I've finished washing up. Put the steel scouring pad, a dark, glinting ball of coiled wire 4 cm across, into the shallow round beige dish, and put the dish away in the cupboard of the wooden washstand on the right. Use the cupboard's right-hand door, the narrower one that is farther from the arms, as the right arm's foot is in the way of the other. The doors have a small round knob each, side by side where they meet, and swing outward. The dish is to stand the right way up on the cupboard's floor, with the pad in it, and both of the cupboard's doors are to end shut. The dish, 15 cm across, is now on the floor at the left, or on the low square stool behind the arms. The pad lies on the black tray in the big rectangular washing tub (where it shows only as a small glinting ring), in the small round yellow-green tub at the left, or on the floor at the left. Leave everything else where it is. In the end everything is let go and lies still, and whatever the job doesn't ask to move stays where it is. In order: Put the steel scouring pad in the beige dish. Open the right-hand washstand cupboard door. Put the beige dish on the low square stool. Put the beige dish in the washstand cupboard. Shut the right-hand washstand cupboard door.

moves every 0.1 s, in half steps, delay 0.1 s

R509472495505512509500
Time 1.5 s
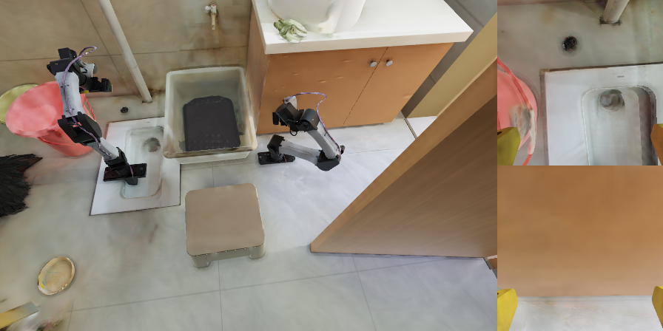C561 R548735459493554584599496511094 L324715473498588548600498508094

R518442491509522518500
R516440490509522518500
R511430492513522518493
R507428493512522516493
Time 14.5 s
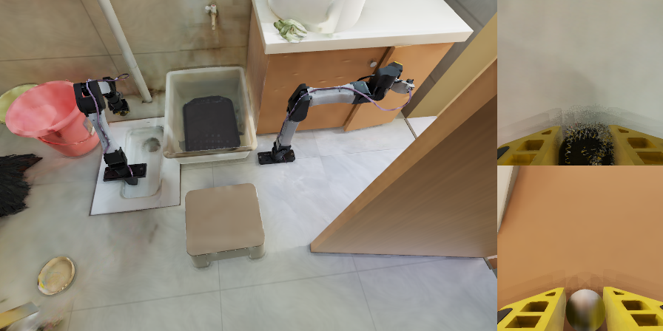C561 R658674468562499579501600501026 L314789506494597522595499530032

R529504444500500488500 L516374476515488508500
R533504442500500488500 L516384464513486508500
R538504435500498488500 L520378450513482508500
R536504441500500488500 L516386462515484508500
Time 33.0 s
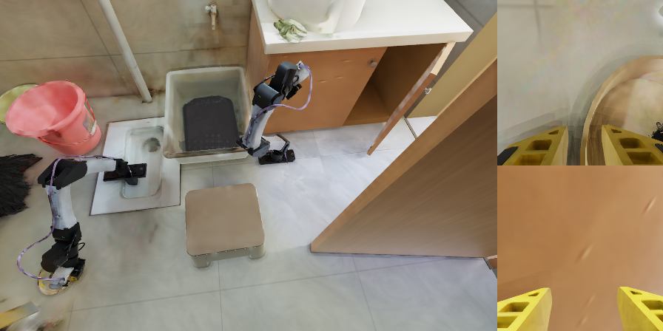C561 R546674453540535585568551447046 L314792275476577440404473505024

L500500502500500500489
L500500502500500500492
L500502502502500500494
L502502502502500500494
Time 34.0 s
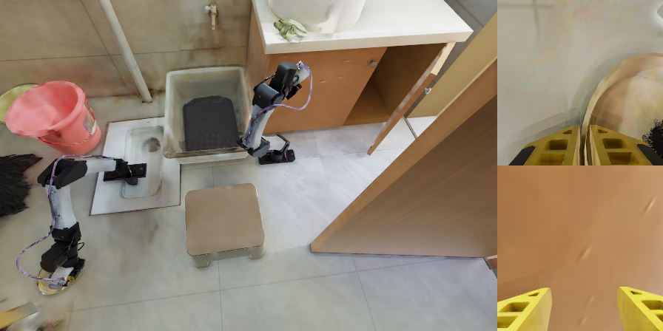C561 R546674453540535585568551447046 L314791276476578442404473504007

L467362566494528501494
L452352584489536504494
L443360604491544507494
L440374614495548507494
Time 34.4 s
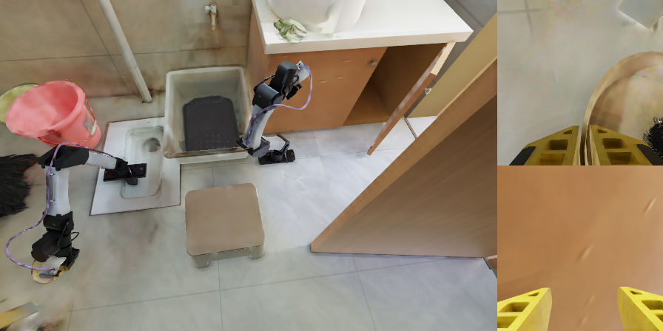C561 R546674453540535585568551447046 L312775286472579445404475513007

L443384621497548506494
L446390625499548506494
L449394632499548506494
L450396636499548508494
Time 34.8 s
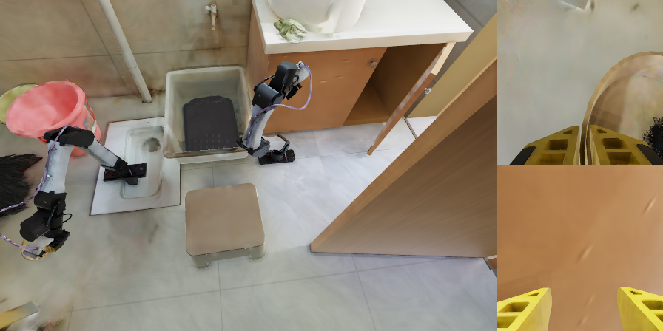C561 R546674453540535585568551447046 L305759302462578451409476533007

L452402640499548508494
L453406644501548508494
L461420632501544508494
L467430618503540507494
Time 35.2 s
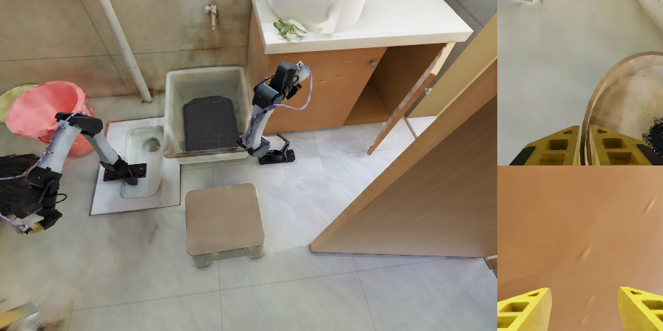C561 R546674453540535585568551447046 L299746321452578460418476551007

L471434605503536507494
L478444577501528508494
L476434575496526512494
L477426579494526511494
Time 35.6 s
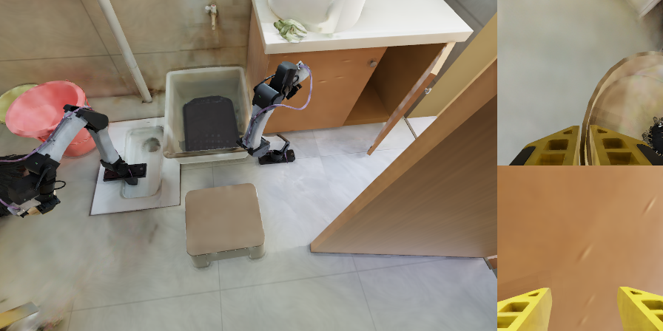C561 R546674453540535585568551447046 L296741334448580470425475562007

L474418591494530513494
L476424575494526513494
L482430576496526514494
L483434582498528512494
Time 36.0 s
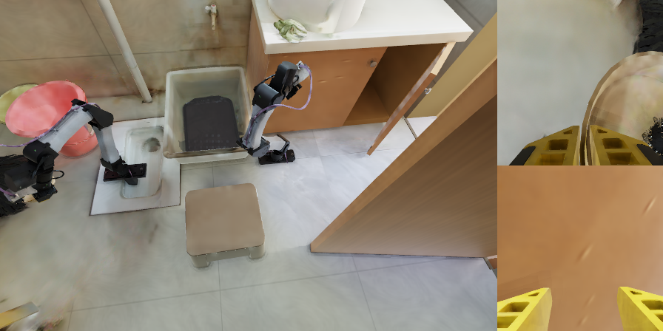C561 R546674453540535585568551447046 L294734344445580475432475569007

L481430594498532512494
L483434582498528514494
L487434585498528514494
L488438589500528512494
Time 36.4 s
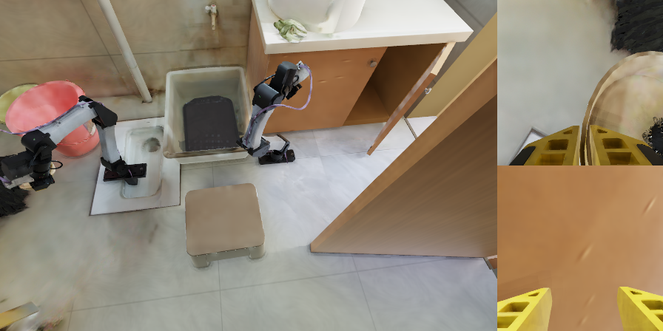C561 R546674453540535585568551447046 L292728354442579481441475577007

L487434599500532512494
L491440584500526512494
L497442585500526512494
L500444591500528512494
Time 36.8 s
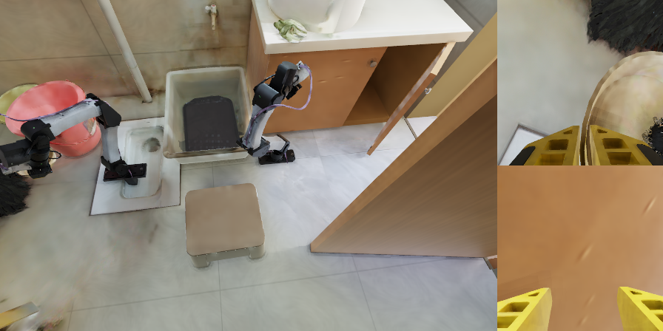C561 R546674453540535585568551447046 L291722365440579489451475583007

L498442603500534512494
L501446585500528512494
L507448586502528510494
L508452588504530511494
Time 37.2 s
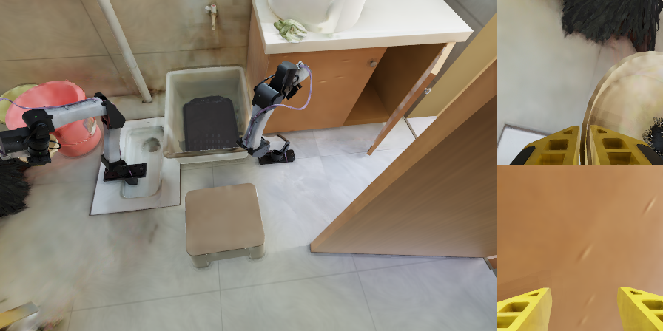C561 R546674453540535585568551447046 L290717377439579496463475589007

L510450603504536511494
L511456583502528510494
L517458586504528511494
L519460588505530509494
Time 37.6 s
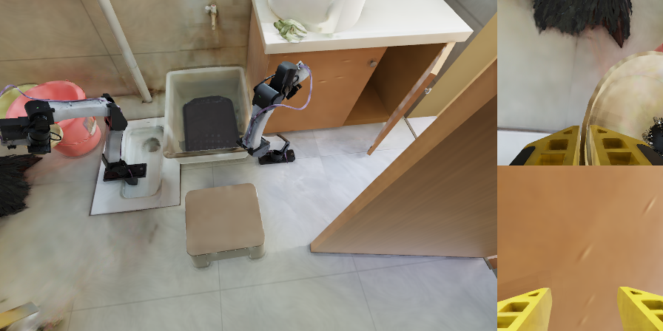C561 R546674453540535585568551447046 L291713388439579506477475594007

L520462594505534509494
L528464595505536509494
L534468592505534507494
L532472578505530507494
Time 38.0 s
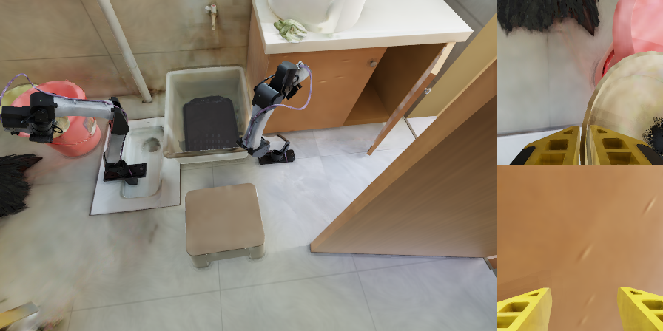C561 R546674453540535585568551447046 L292710401441578519497474597007

L536474579505532507494
L538476579505534507494
L534478566503528507494
L538478565505530507494
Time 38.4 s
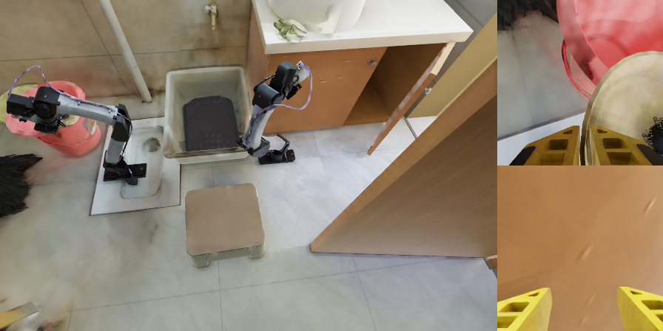C561 R546674453540535585568551447046 L297708414447578531518474595007

L542478565505532507494
L534478552505524507494
L537478550507524507494
L534478542507520507494
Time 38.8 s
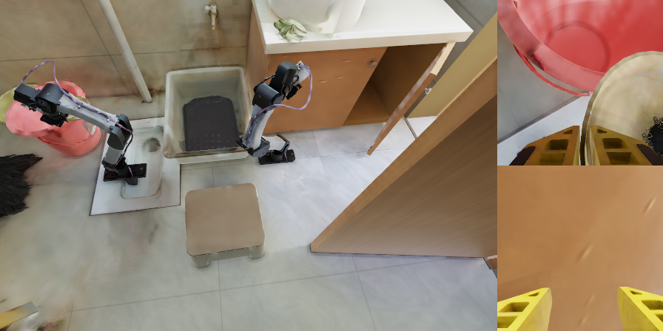C561 R546674453540535585568551447046 L302708425454579541536475590007

L536480544507524507494
L526478530509516507494
L521478523509512507494
L521478521509512507494
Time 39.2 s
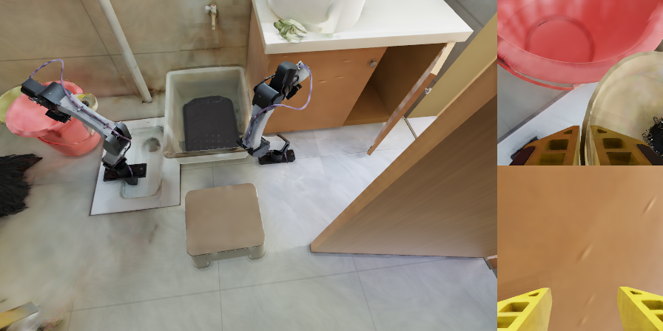C561 R546674453540535585568551447046 L307708430460579546547475585007

L523478524509514507494
L519478521511512508494
L515478519511508508494
L515478519511508510494
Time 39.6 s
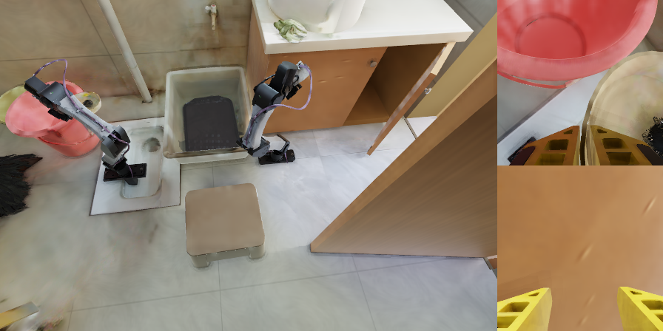C561 R546674453540535585568551447046 L310708433464579549553475581007

L515478519511510510494
L513478518511508508494
L508480513511504508494
L504480511511502508494
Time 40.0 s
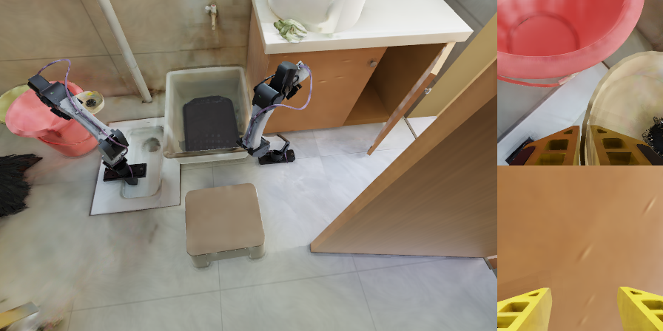C561 R546674453540535585568551447046 L312708435466579550557475578007

L501478508511500508494
L499478508511500508494
L499478508511502508494
L501478508511502508494
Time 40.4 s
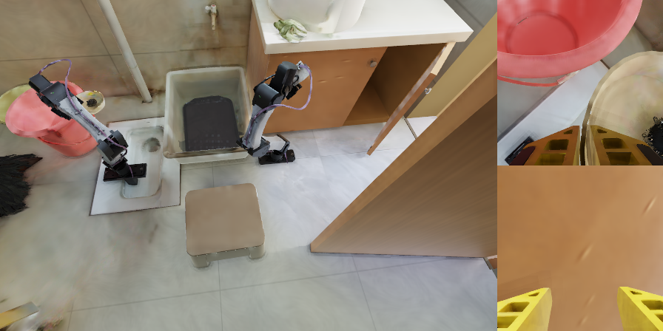C561 R546674453540535585568551447046 L313708435466580550557475578007

L501480508511502508494
L503482509509502507494
L501486506508502503494
L501492506
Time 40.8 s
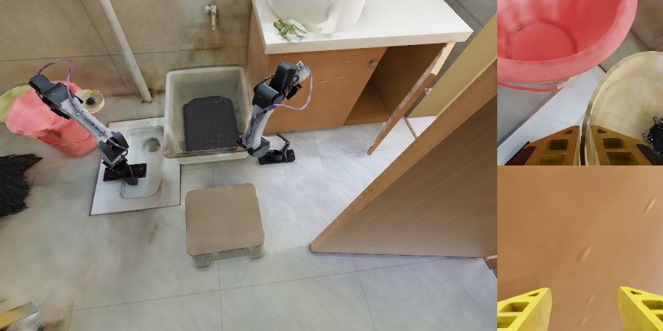C561 R546674453540535585568551447046 L313706435464577553558474577007

L500498502
hold
hold
hold
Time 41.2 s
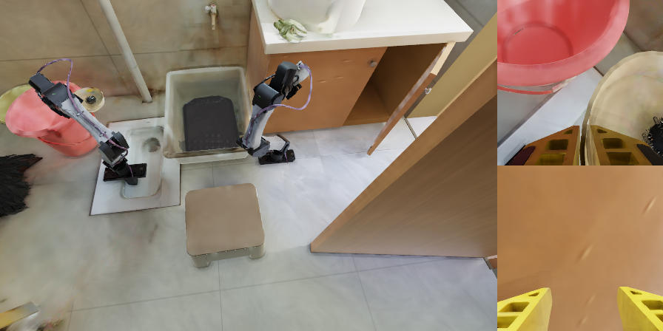C561 R546674453540535585568551447046 L313705436464575555559473576007

hold
hold
L523504520498516500494
L549504538498534500494
L543504533498530500494
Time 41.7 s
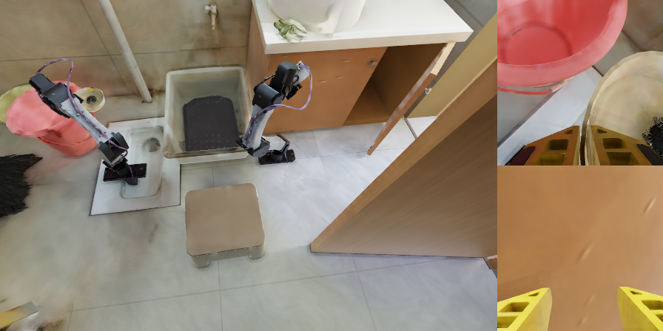C561 R546674453540535585568551447046 L315705438467575557563473573007

L544506527498526500494
L549508526498524502494
L543508523498522502494
L546510515498522502494
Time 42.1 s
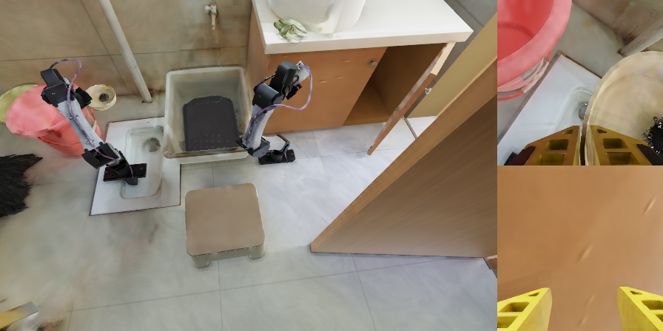C561 R546674453540535585568551447046 L325705444482575563579472555007

L547510511498522502494
L541508510498520502494
L549508508500522502494
L554510506500524502494
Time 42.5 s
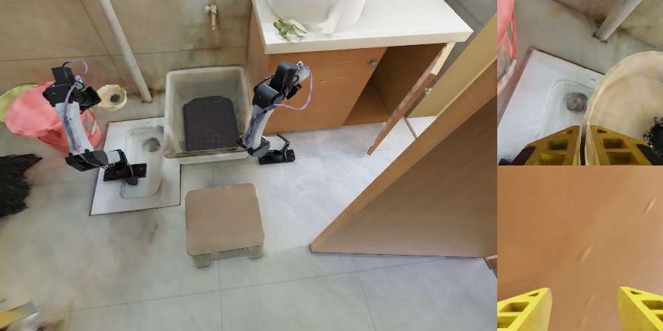C561 R546674453540535585568551447046 L334705447494576565587472541007

L546510503500520502494
L547508499500520502494
L551508498499522504494
L543508497501520504494
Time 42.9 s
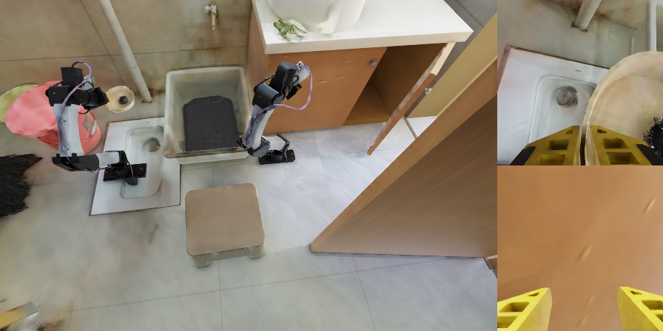C561 R546674453540535585568551447046 L343706448504576565592472527007

L548508491502520502494
L548508489502520502494
L542506492501518504494
L546506491502520502494
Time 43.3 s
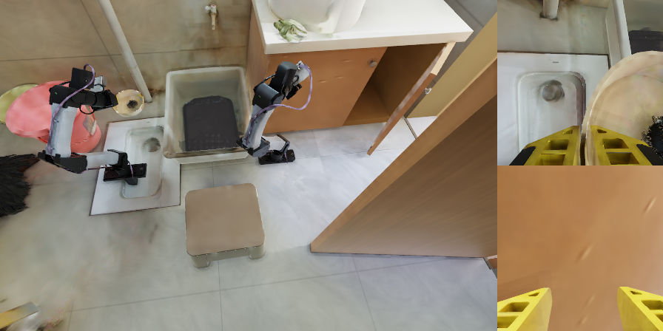C561 R546674453540535585568551447046 L356707445520576562596472503007

L548508489503520505494
L544508491503518505494
L548510489502520502494
L550510490504518503494
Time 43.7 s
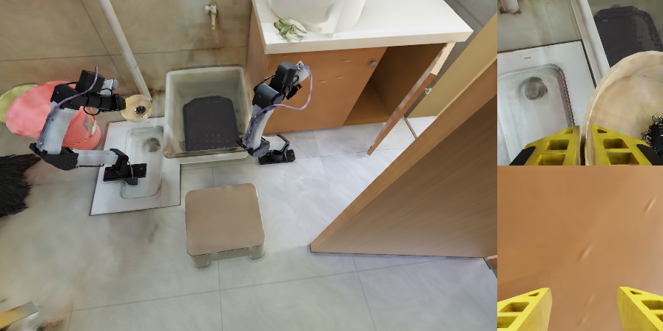C561 R546674453540535585568551447046 L365707442532576557595471486007

L548508491503518505494
L557508487504520503494
L557508485504520503494
L555506484506518503494
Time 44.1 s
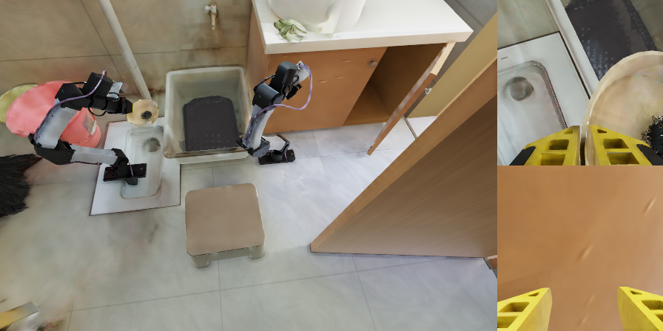C561 R546674453540535585568551447046 L375708437541576550591471469007

L558508479504520503494
L560508477506518503494
L563506475506520501494
L565506470506520499494
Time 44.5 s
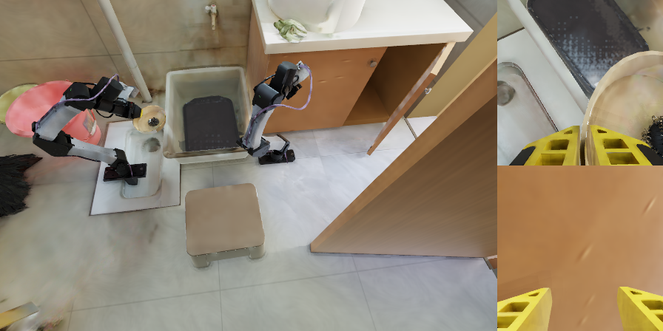C561 R546674453540535585568551447046 L385709432548577542585471455007

L563506469506518499494
L568506464508520499494
L547504481506510499494
L548502479508510499494
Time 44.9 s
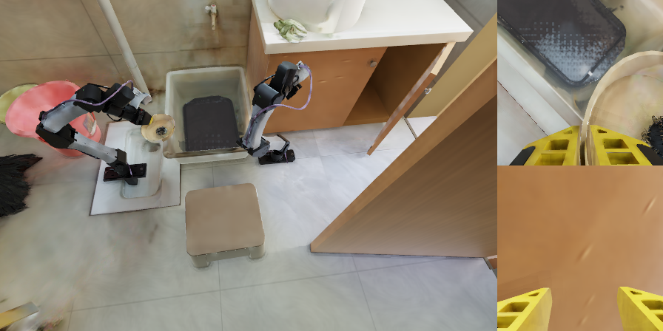C561 R546674453540535585568551447046 L398711423554578531574472439007

L549500471509512497494
L561500459507518497494
L551498470507512497494
L551494472507512495494
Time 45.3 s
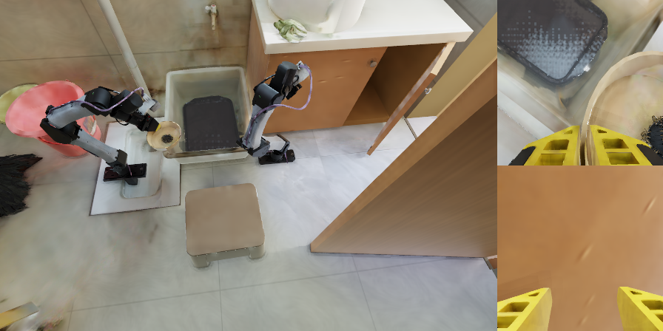C561 R546674453540535585568551447046 L406713416556579525567474431007

L554488464505514493494
L564486453505518491494
L554484466505514491494
L553486462505514491494
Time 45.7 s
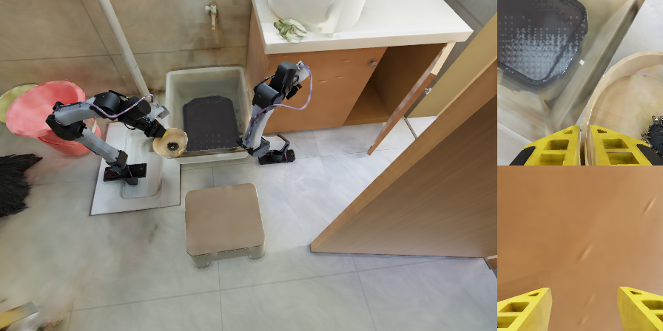C561 R546674453540535585568551447046 L414715410558579519561474425007

L555486456505516493494
L564486443505522493494
L553486458505518493494
L551488457505518493494
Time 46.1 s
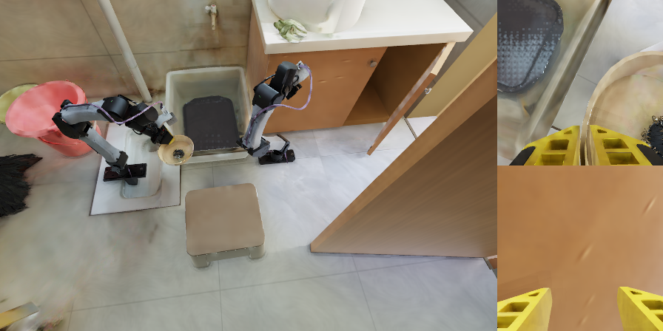C561 R546674453540535585568551447046 L423716401560579512551474418007

L552486453505518493494
L562486441505522491494
L552488453503518492494
L550492453503518492494
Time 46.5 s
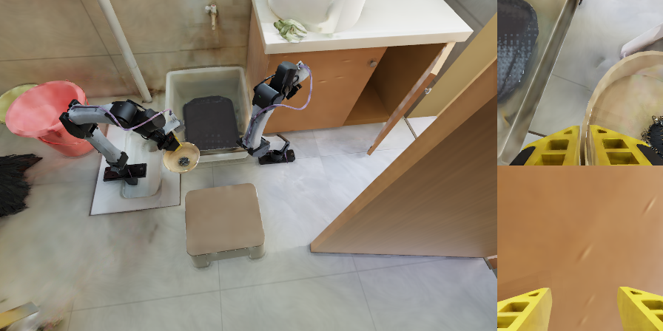C561 R546674453540535585568551447046 L430716394561579506543474414007

L552490450503520492494
L561488435504524490494
L551490447503520492494
L551494447503520492494
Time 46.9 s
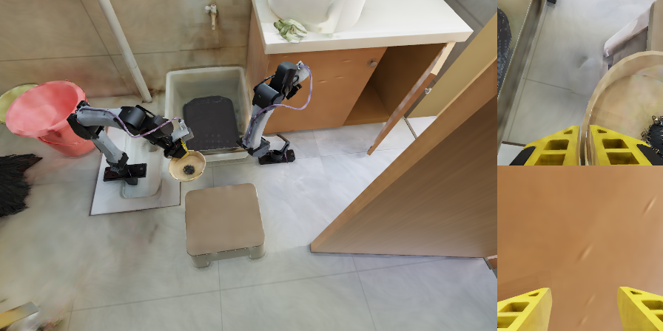C561 R546674453540535585568551447046 L439718384562579498531473409007

L551494445503520492494
L559492434503524492494
L547492445503520492494
L545498444503520494494
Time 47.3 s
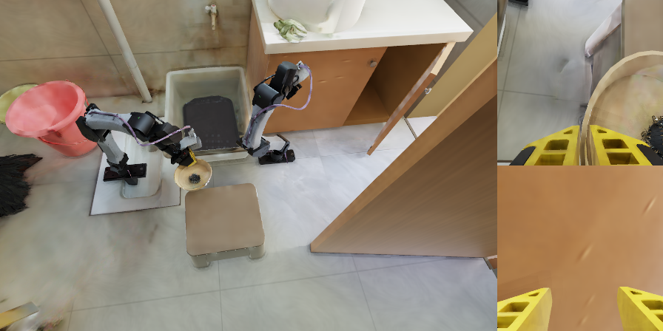C561 R546674453540535585568551447046 L448719375561578491521473406007

L545500442503522494494
L553500435503524492494
L543502444503520494494
L534504449503518494494
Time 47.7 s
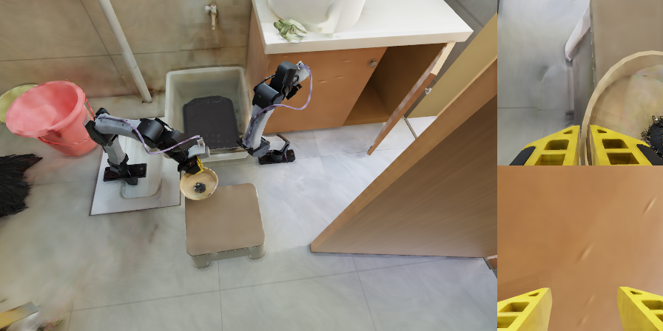C561 R546674453540535585568551447046 L454721368561578485512473404007

L529498458503516494494
L529494460501514494494
L526496464501514494494
L519498469503512494494
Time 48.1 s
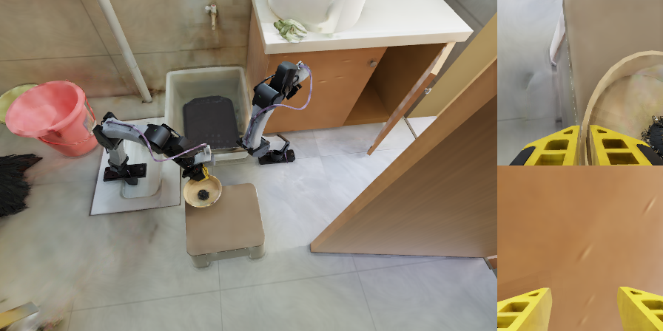C561 R546674453540535585568551447046 L460723360560578479502473404007

L514500474503510496494
L514496476503508496494
L514494478501506496494
L511496480503506496494
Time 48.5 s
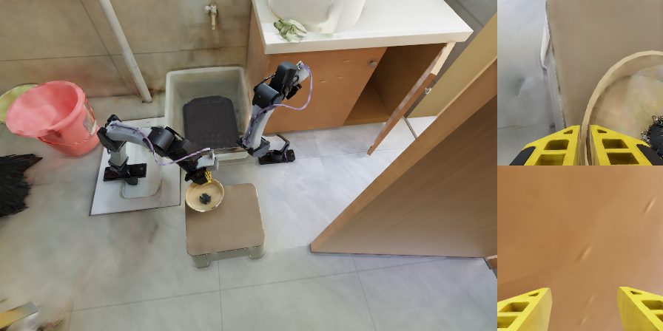C561 R546674453540535585568551447046 L463724357559577477498473404007

L509500479502506498494
L507500483502506498494
L502500488
L497500493
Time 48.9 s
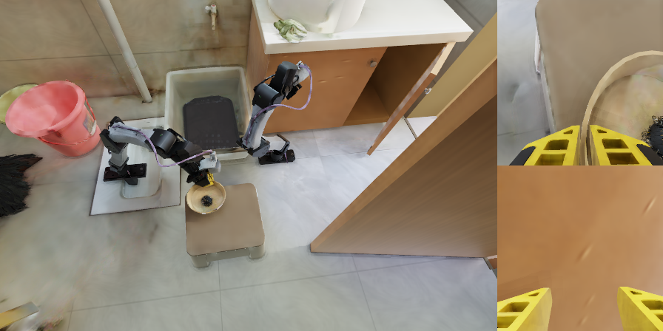C561 R546674453540535585568551447046 L465724355559577475495472404007

L497498493
L497498495
L499498496
hold
